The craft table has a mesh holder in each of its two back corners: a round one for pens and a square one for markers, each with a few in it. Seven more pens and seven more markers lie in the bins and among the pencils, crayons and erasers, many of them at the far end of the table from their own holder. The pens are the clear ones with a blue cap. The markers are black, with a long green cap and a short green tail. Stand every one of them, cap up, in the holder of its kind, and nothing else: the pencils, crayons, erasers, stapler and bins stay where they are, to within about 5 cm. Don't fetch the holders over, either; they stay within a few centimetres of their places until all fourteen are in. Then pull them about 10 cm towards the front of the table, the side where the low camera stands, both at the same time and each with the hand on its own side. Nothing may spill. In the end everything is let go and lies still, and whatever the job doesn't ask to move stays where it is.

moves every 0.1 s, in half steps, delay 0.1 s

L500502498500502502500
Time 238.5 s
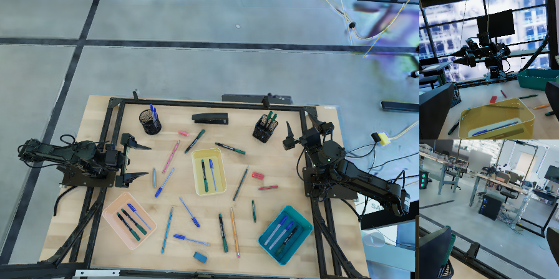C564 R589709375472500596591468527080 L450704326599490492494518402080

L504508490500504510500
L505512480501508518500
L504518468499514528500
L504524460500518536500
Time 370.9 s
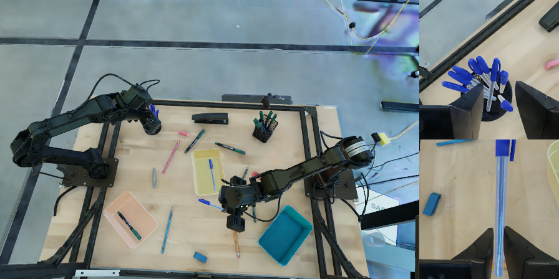C564 R513732295444582486511524597007 L442715383527582550573516433027

R439458611522498545494
R453458606524500539494
R467460600524502533494
R476462587523504529494
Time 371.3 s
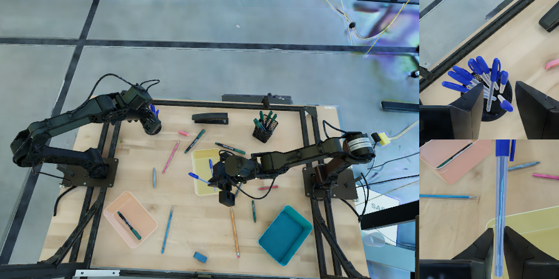C564 R501724317423564496504511599007 L442715383527582550573516433027

R485468571521504523494
R493474554515504517494
R497486530508500510494
R499494512504500504494
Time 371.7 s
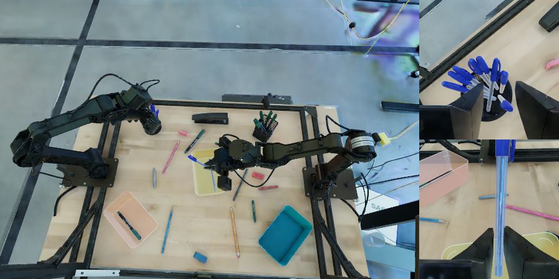C564 R497718331414551505506499600007 L442715383527582550573516433027

hold
hold
hold
hold
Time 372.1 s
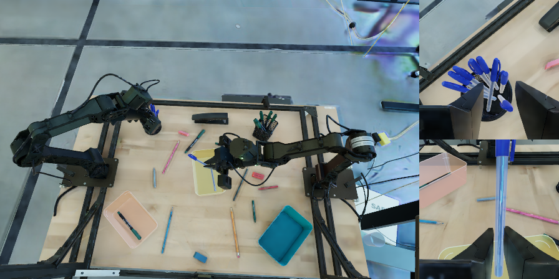C564 R497718330414551505505499600007 L442715383527582550573516433027

L516496491502508496500
L558486465503526486500
L608468425505552472500
L640450381504572462500
L644436341504584454500
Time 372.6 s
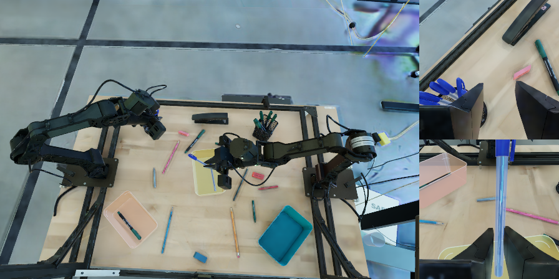C564 R497718330414551505505499600007 L456711373549576543557510418027

L623426314504588452500
L587424312502582456500
L552436337500566466500
L523458395499540478500
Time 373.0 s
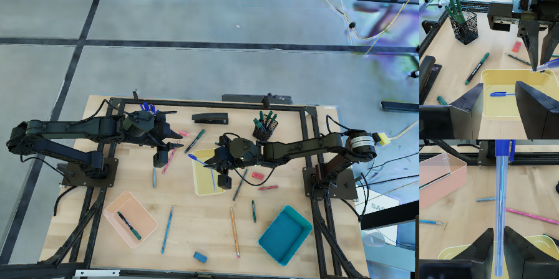C564 R497718330414551505505499600007 L478698338584555504505501400027

L508482456500516490500
L500496492
hold
hold
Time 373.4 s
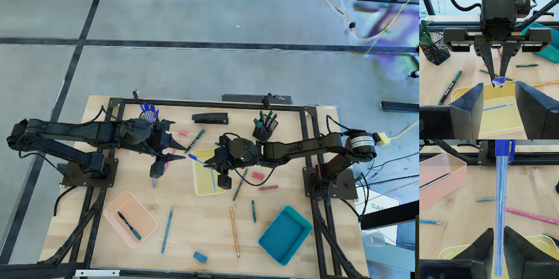C564 R497718330414551505505499600007 L480694328587549494493500400027

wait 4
L508506498
L516514497
L520518497
L520516497
L520516497
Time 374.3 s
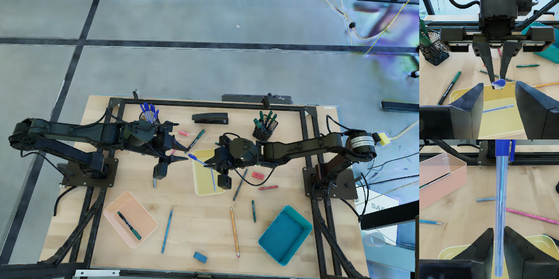C564 R497718330414551505505499600007 L483697328587548494492501400027

L522516497
L522514497
L522512497
L514506499
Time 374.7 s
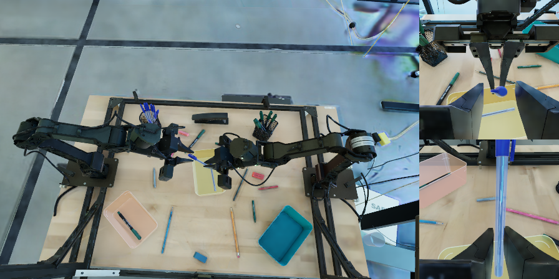C564 R497718330414551505505499600007 L488700327587549494492501400027

L510506500500500502496
L512504499
L508504500500500500475
L504502500500500500477
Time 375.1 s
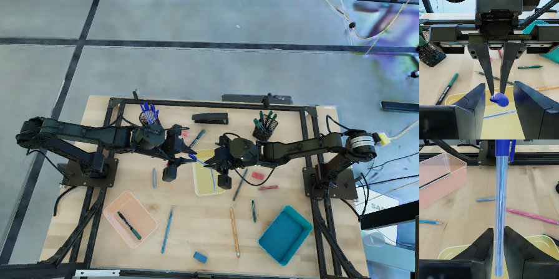C564 R497718330414551505505499600007 L489700327587549494492501400018

L500502500500502500489
L500502500500500500494
R500500500500500500522 L500502498500500500494
R500498500500500500522 L500500498500500500494
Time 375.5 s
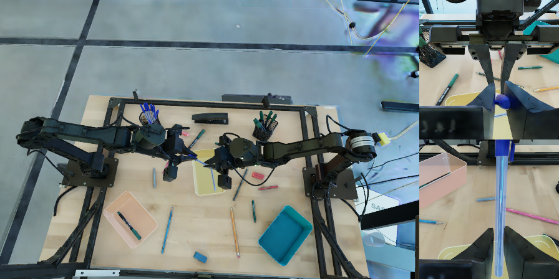C564 R497718330414551505505499600009 L490700327587549494492501400008

R500498500500500500517 L500502500
hold
hold
hold
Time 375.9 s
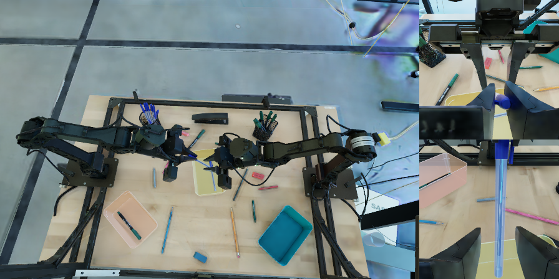C564 R497718330414551505505499600028 L490701327587549494492501400008

R504490500 L496490500
R510482500 L490480498
R512474499 L486472501
R512474499 L488472501
R514474499 L488474501
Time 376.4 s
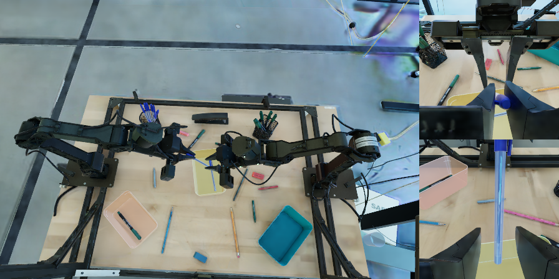C564 R499714330414551505505499600028 L488697327587549494492501400008

R514472497 L488474501
R508486498 L492484500
R502496500 L498494500
hold
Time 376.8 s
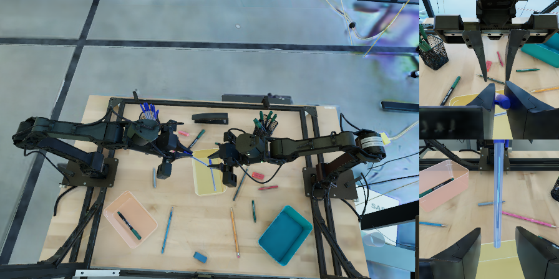C564 R501710330414551505505499600028 L486693327587549494492501400008

hold
L498500510500498502494
L492500534498490506494
L481500569499480512494
L465502600499470516494
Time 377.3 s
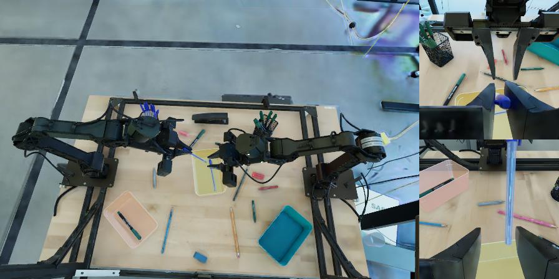C564 R501710330414551505505499600028 L485693332586551498497500400008

L448502621499462520494
L428500630497456524494
L406500631493450526494
L388500622491448526494
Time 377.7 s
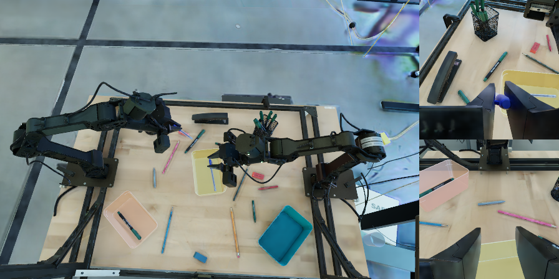C564 R501710330414551505505499600028 L473693356575564518524500403008

L375498604487448527494
L368496582485450525494
L371494560485454521494
L382494540487458519494
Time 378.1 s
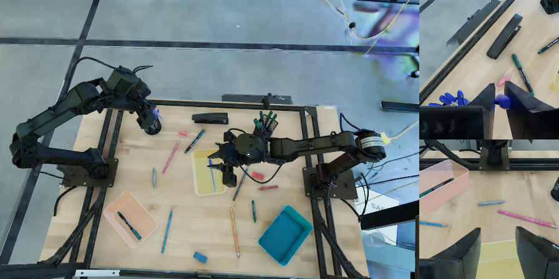C564 R501710330414551505505499600028 L449692376552578535557500418008

L401496521487466515494
L426496510490474510494
L456496504494484506494
L482498501498494502494
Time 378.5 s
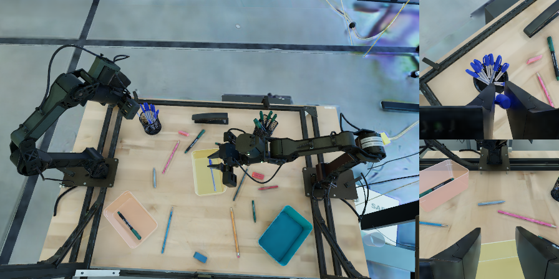C564 R501710330414551505505499600028 L431691380536585538573500432008

L496498500
hold
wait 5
R498502500498502498500
R496506498492504494500
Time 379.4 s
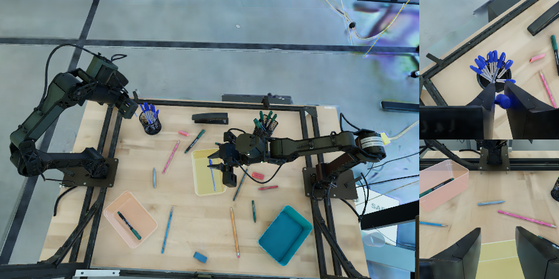C564 R501710330414551505505499600028 L430691380535585539574500433008

R492516498485508489500
R488526499477512483500
R486534499473516477500
R486536497467522472500
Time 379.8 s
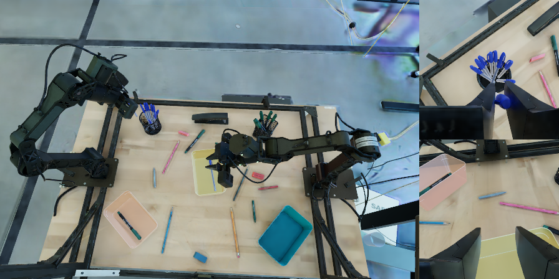C564 R499714330419559504512509599028 L430691380535585539574500433008

R488540497464528468500
R492544494462532464500
R496548494462536462500
R502548494464542460500
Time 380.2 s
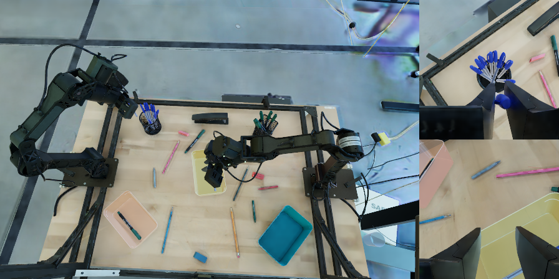C564 R498722329436577503536527589028 L430691380535585539574500433008

R506546496468546459500
R512542495472548459500
R518542495474548459500
R520536495478548461500
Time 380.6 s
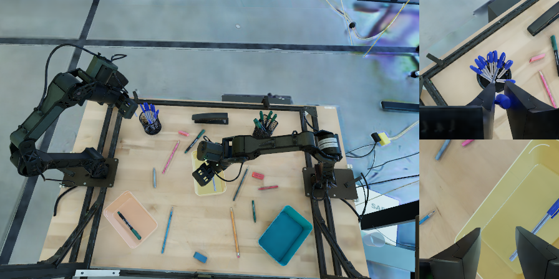C564 R500731327461592502569528566028 L430691380535585539574500433008

R522532495482546463500
R524528495488544465500
R524522495492540466500
R522518497495536472500
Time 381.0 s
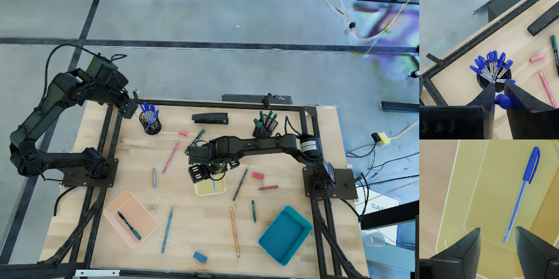C564 R506737326489599501593510535028 L430691380535585539574500433008

R520514497497528478500
R514510499499522484500
R508504498500512490500
R502500500500506496500
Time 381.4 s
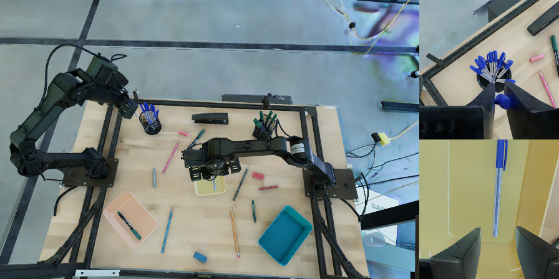C564 R508739325500600500598500521028 L430691380535585539574500433008

hold
hold
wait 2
R500512498500500498493 L506500510
R500524496500502496493 L511500519
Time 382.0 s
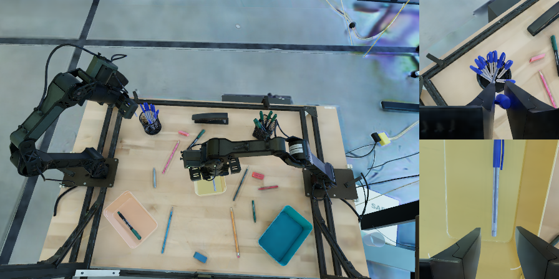C564 R509739325502600500598498519027 L430691380535585539574500433008

R500530496500502496500 L515502525
R500530496500502496500 L515502525
R500528498498502496500 L515506523
R500528498 L517508523
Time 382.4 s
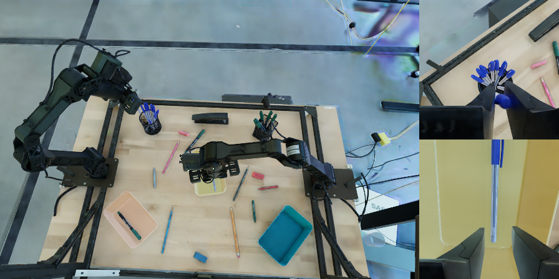C564 R509745324505600500598495518021 L433691385535585539574500433008

R500530498500502496500 L515514521
R498530498 L513516519
R498528498 L509522516
R500528500 L509526512
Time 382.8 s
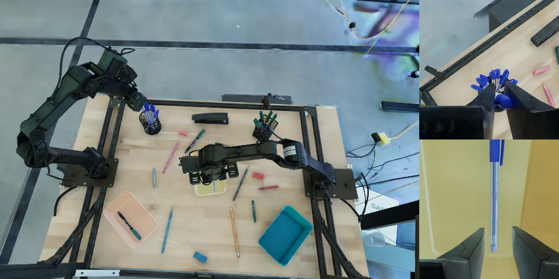C564 R509750324507600500598493517021 L435694389535585539574500433008

R500530500 L504530506
R500530500 L502530504
R502524500 L500530502
R502520500 L500530500
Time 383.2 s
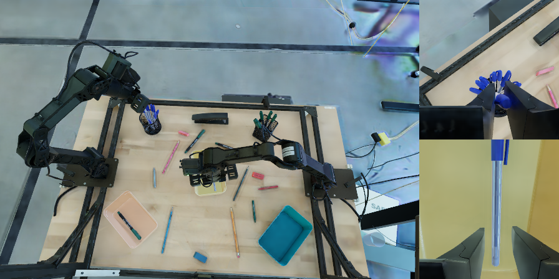C564 R509756324507600500598494517021 L436699390535585539574500433008

R500516500 L498530500
R500514500 L496530500
R500510500 L496528502498500496494
R500504500 L494528502496500494494
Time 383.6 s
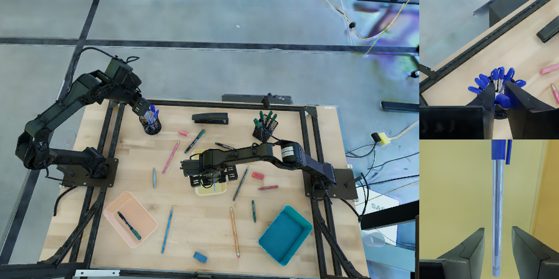C564 R509759324506600500598494517021 L436705390535585538575499433008

R502502500500500498479 L492530504496500494494
R502502500500500498479 L494530502496502496494
R500502500500500500490 L494528504498500496494
R500502500500500500494 L494528504498500494494
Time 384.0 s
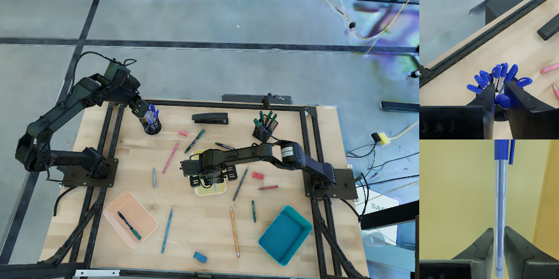C564 R509759324506600500598494517007 L435711391539585536574494433008

R502492500500500500494 L492528502496500494494
R502480500500500500494 L492528502496500496494
R498474500 L492528502498500496494
R496470500500500504494 L494530502498500496494
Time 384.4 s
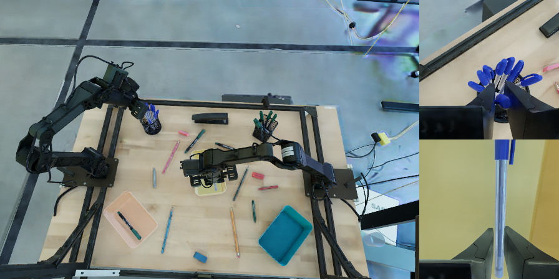C564 R509757324507600500598493517007 L433717392542584535574490434008

R498472500 L494530502496500494494
R500472500 L494528504496500494494
R500470500 L494530504496500496494
R498470500500500504494 L494530502496502496494
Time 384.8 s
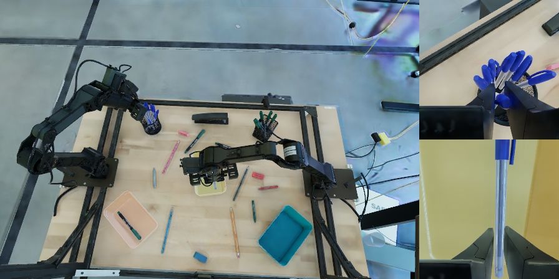C564 R509752324506600500598495517007 L432721392545583533574486435008

R498472500 L494528500
R498472500 L496524502498500496494
R500472500 L500520500
R500472500500500502494 L500518500
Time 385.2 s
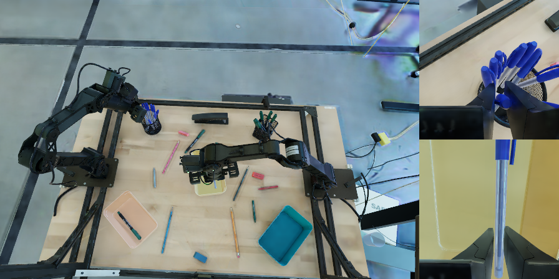C564 R509746324504600500598496517007 L431727393547582532574483434008

R498472500 L500512498
R498472500500500504494 L498506500
R498472500 L500502500500500500514
R498472500 L500502500500500500511
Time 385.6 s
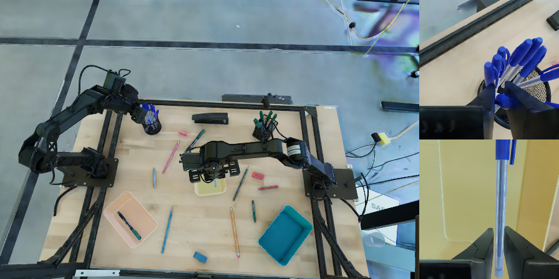C564 R508742324503600500598497517007 L431728393547582531574483434008

R498480500 L500502498500500500508
R504486500500488502494
R508484500500476502494
R506482502502474502494 L500498500
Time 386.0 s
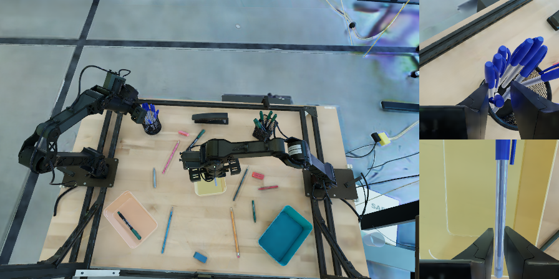C564 R509738324502600500598498522007 L431728393547582532574483434018

R508478502502470500494 L500488500
R510474500500464500494 L500478500
R512470499500460500494 L500472500
R512472499500460500494 L500474500
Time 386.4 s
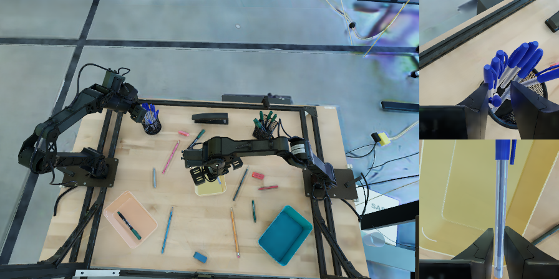C564 R511734324502600500590498543007 L431726393547582532574483434018

R512472499502460502494 L500472500500500500510
R512470499500458502494 L502472500500500500510
R506480500500476500494 L500482500500500500506
R502494500500492500494 L500494500
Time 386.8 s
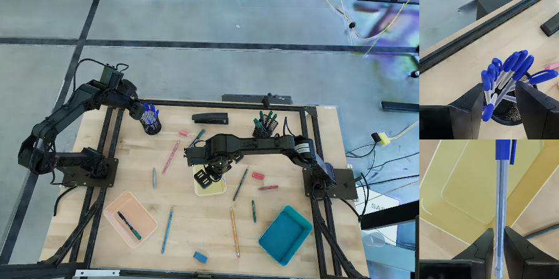C564 R513728324502600500574499568007 L431720393547582532574483434027

hold
hold
hold
hold
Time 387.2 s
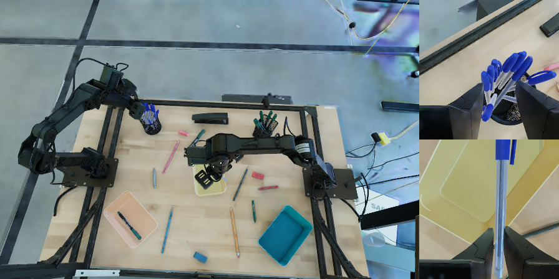C564 R513728324502600500575498566007 L431720393547583532574483434027

R498498500
R492500500498498504494
R486502503496496510494
R480506507497494516494
R474506509495492520494
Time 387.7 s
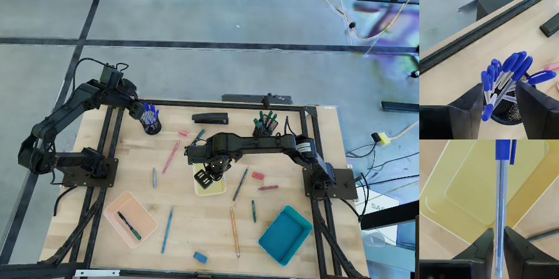C564 R511729325496600499573504568007 L431720393547583532574483434027

R473504511495490524494
R469502512495488528494
R467500516498486532494
R465498518500486534494
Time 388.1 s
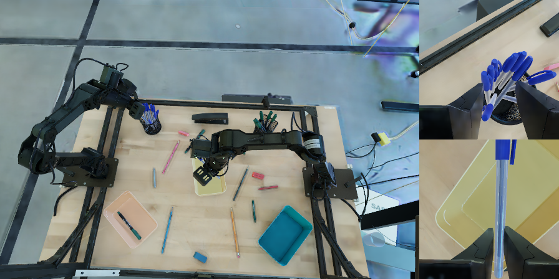C564 R505730327480598495567518573007 L431720393547583532574483434027

R467494520500484536494
R471488519502484540494
R475486521504484540494
R479484521508482540494
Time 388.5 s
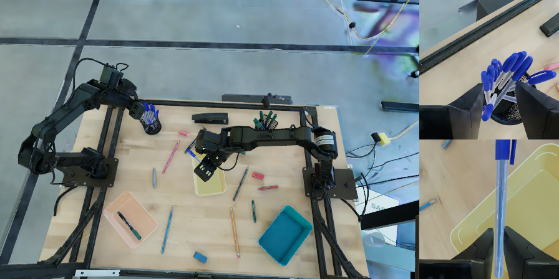C564 R499729331456589491552533579007 L431720393547583532574483434027

R483480523510482542494
R489476523512484541494
R497474518512486539494
R501474516514486535494
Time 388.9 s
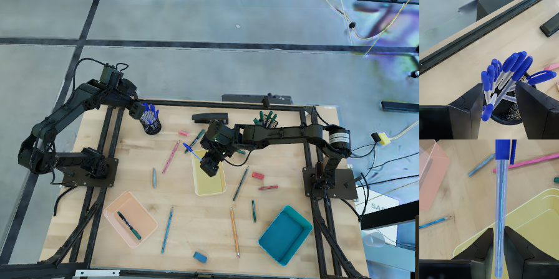C564 R495725336434574490532540586007 L431720393547583532574483434027

R505474516516486533494
R509474516516488531494
R511476512515490529494
R512480507513492523494
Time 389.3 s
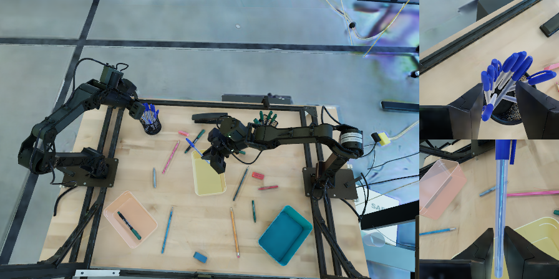C564 R496720339419558490514536592007 L431720393547583532574483434027

R510484506511494517494
R508488506509496514494
R506494502504498508494
R502496500
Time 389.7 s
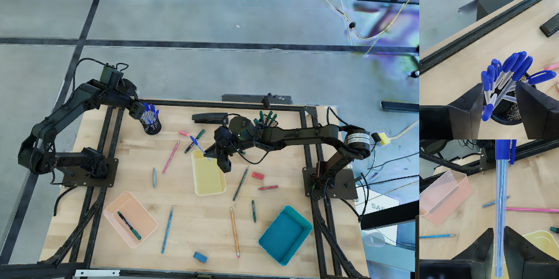C564 R498717340413548490506531595007 L431720393547583532574483434027

hold
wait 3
L510498498500504498500
L540486490504512492500
L577472476507524484500
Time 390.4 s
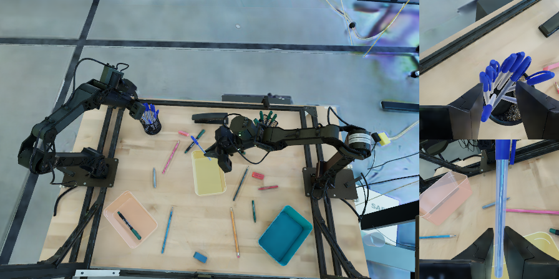C564 R498717340413548490506531595007 L433720392548582531572483433027

L610460457509536476500
L629448432509546470500
L638440407506552466500
L633434383504556466500
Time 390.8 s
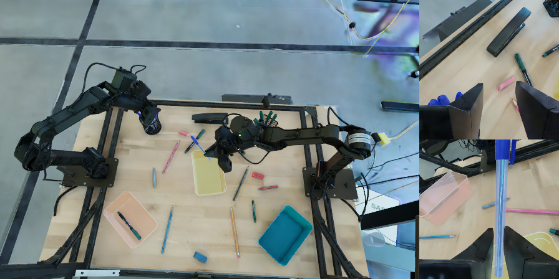C564 R498717340413548490506531595007 L455711382568570520549477416027

L618434366500556466500
L597436361498554468500
L572444372497546474500
L547458396495536482500
